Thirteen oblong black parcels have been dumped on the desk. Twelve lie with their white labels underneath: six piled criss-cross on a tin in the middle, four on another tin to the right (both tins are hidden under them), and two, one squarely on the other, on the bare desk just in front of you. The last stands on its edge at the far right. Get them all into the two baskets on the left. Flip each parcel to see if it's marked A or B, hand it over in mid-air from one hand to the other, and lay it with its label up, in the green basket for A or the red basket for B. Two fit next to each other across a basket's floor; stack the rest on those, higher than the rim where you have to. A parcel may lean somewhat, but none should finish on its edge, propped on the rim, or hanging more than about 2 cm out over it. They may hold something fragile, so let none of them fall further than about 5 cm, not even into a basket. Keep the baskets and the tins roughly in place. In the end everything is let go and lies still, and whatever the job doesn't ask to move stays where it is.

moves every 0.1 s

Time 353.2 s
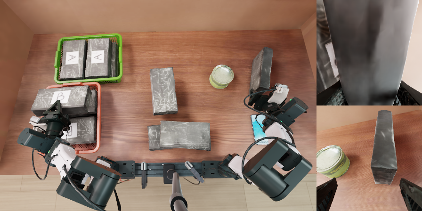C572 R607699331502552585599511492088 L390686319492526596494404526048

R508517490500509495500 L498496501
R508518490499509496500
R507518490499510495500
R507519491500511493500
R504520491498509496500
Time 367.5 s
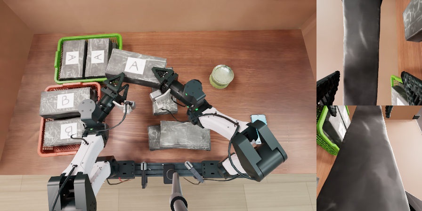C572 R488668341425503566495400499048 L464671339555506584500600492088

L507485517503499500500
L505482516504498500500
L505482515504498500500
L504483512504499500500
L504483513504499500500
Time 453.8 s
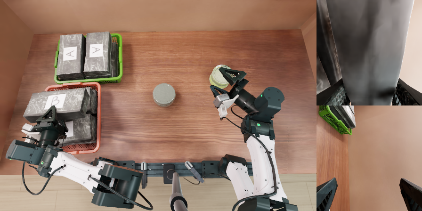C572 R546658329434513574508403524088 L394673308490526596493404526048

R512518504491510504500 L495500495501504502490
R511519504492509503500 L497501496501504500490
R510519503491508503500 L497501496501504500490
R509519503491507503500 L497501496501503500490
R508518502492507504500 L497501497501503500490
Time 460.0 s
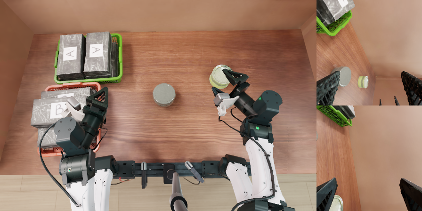C572 R549663330442517580516406531088 L449655316525525594528406517088

L505524516497489500500
L511522520499491501500
L516522521499494502500
L517525522499493502500
L518524521500494503500
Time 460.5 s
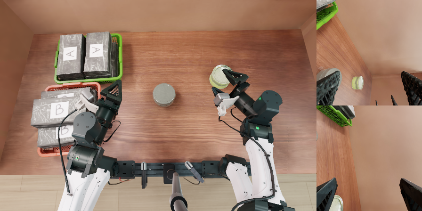C572 R549663330442517580516406531088 L461652323529516594529405507088

L518524519499494504500
L512525516498494504500
L508524513498494504500
L506524511498494504500
L505524509498495504500
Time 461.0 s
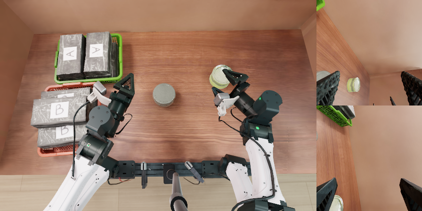C572 R549663330442517580516406531088 L470651329531511595530405501088

L504525507497495504500
L502525505497496504500
L502524504498496504500
L501523504498496504500
L502524504497496504500
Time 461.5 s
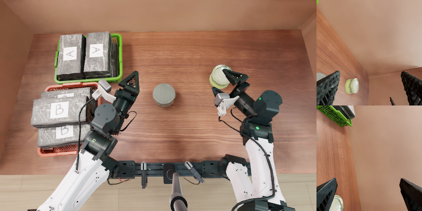C572 R549663330442517580516406531088 L474651331532508594531405498088

L502524504497496504500
L499523502497496504500
L496523501496495504500
L495523500496495504500
L495522500496495503500
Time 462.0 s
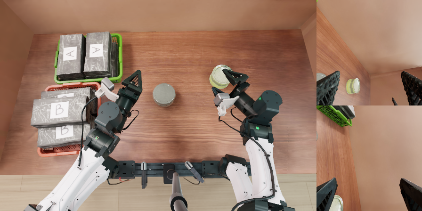C572 R549663330442517580516406531088 L476652332532509594532405499088

L495522500496495503500
L495522500496496503500
L495518500497496502500
L496511500498497502500
L498505500
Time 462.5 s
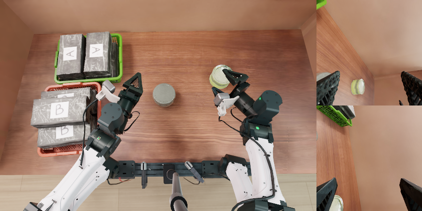C572 R549663330442517580516406531088 L474657332528513595535406503088

L499502500
hold
hold
hold
hold
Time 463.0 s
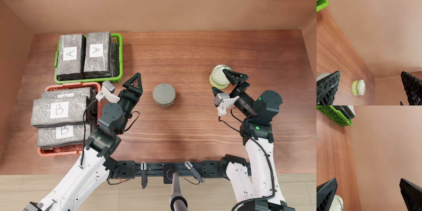C572 R549663330442517580516406531088 L474658332527514595535406503088

hold
hold
hold
hold
hold
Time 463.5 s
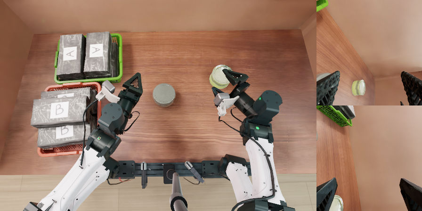C572 R549663330442517580516406531088 L474658332527514595535406503088

hold
hold
hold
hold
hold
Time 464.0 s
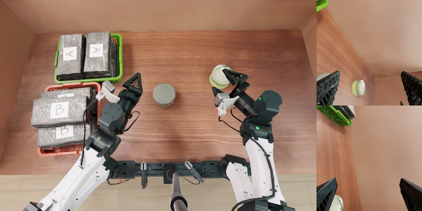C572 R549663330442517580516406531088 L474658332527514595535406503088

done
